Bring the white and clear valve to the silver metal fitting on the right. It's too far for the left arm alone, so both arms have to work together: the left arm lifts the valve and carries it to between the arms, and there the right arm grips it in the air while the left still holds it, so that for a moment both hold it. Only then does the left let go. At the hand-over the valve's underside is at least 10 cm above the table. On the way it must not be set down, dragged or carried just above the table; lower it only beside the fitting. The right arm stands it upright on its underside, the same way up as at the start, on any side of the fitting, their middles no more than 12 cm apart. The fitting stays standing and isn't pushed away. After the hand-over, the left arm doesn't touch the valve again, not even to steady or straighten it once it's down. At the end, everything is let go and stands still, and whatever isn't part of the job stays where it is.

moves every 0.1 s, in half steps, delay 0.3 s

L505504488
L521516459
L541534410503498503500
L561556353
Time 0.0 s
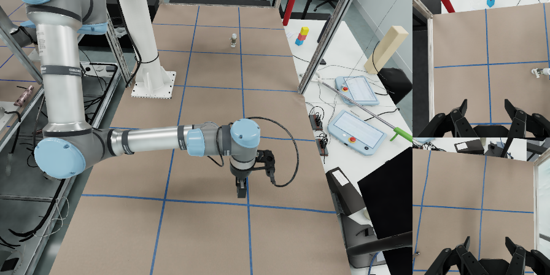C556 R534691325507600494498494400088 L548689735504600503488504401087

L571580292504498504500
L557570322
L554586281
L540600246499496501500
L529582291
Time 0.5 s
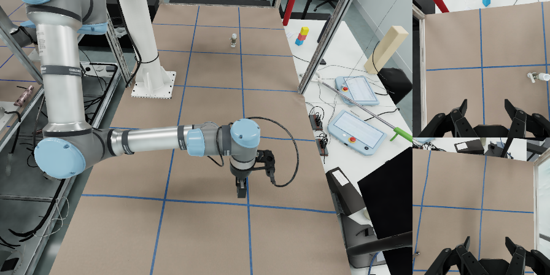C556 R534691325507600494498494400088 L555695720503600505489505401087

L513594257496496502500
L496600244494496503500
L491580294494496503500
L478580287493496502500
L470572307492496503500
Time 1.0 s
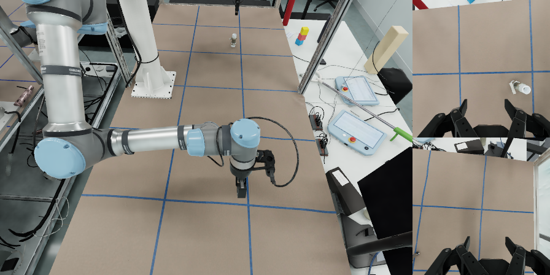C556 R534691325507600494498494400088 L560708686502600504491505401087

L472558338493496502500
L478542385
L487526428
L493514461
L496506480
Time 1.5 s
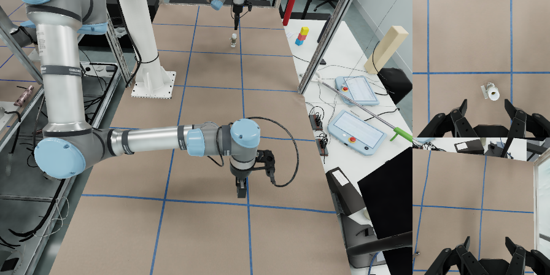C556 R534691325507600494498494400088 L558720656500600501493501400087

L500502492
L501500496
hold
hold
hold
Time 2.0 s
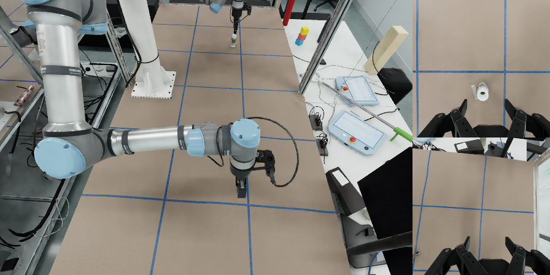C556 R534691325507600494498494400088 L556722649500600500493500400087

L500506503500500500475
L502514504500500500475
L502518504500500500475
L502520504
L500520506501500501484
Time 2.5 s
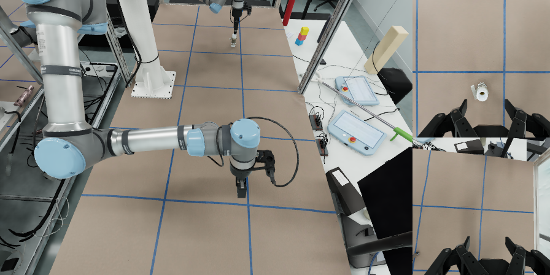C556 R534691325507600494498494400088 L556722649500600500493500400087

L502520504
L502518504
L502518504
L500516503
L500514503
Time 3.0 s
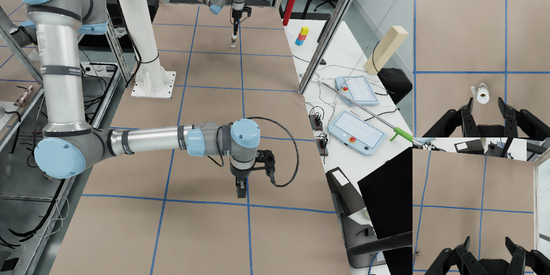C556 R534691325507600494498494400088 L557725650500600500493500400063

L500512503
L500512503
L500510503
L500510503
L500508503
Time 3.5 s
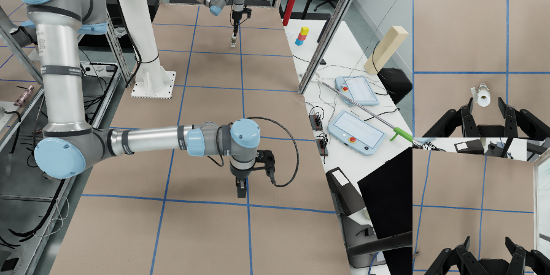C556 R534691325507600494498494400088 L557727650500600501493501400063

L500508503
L500508503
L500508503
L500510503
L500510503
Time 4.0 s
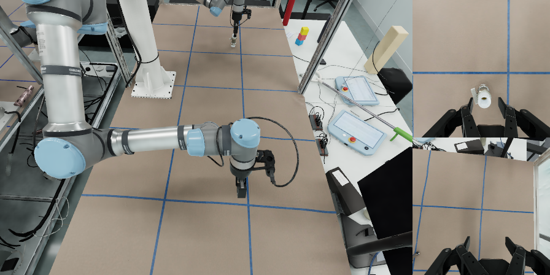C556 R534691325507600494498494400088 L557729650500600501493501400063

L500510503
L500508503
L500508503
L500504500
L500504500
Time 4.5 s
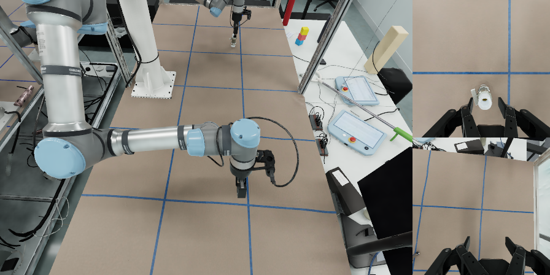C556 R534691325507600494498494400088 L557730651500600501493501400063

L500502500500502500460
L500502500500502500460
L499500501500502500460
hold
L499500501500500500460
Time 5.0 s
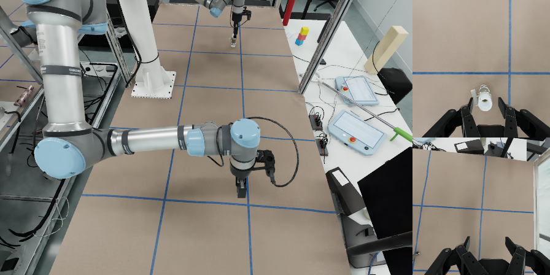C556 R534691325507600494498494400088 L557731651500600501493501400063

L499500501500500500462
L499500501500500500466
L499500501500500500466
L500482494500500500466
L502438477
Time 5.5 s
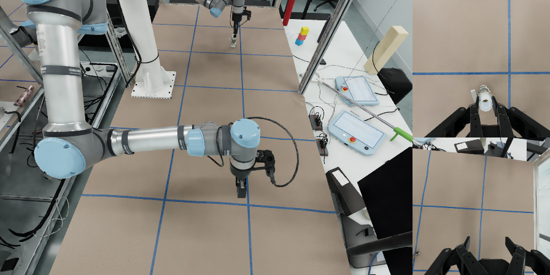C556 R534691325507600494498494400088 L557731651500600500492500400034

L499380456
L495328441
L486306436
L482326446
L484372461
L489420476
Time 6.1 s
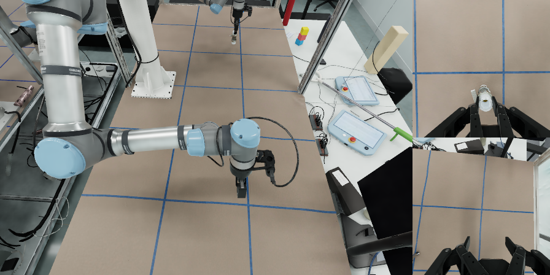C556 R534691325507600494498494400088 L557717646500600501492501400034

L492456488
L497476494
L500486497
L500492497
L501494499
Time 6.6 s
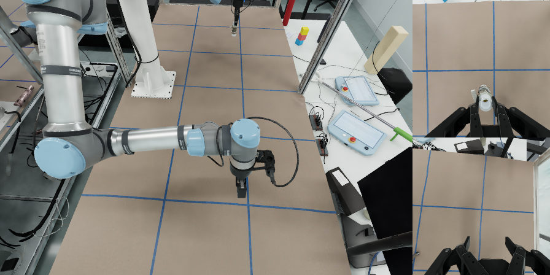C556 R534691325507600494498494400088 L555702641500600501492501400034

hold
hold
hold
hold
hold
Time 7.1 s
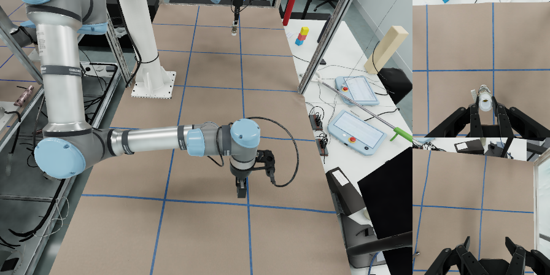C556 R534691325507600494498494400088 L555701641500600500492500400034

L502502472497504500490
L505500396487514502490
L503494286473528505490
L487480165458544508490
L485480205464538507490
L483482276472530507490
L456466222465536509490
L461472288473528508490
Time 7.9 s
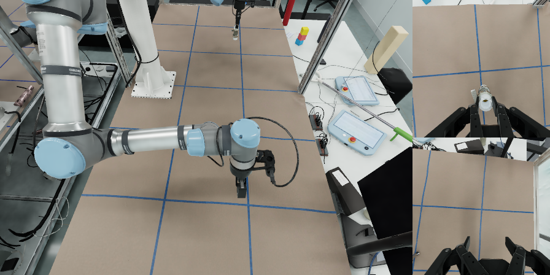C556 R534691325507600494498494400088 L555700620498600491483491402034

L421446192461542513490
L431454255468534511490
L394428192460544515490
L412440265468534511490
L382420232462540514490
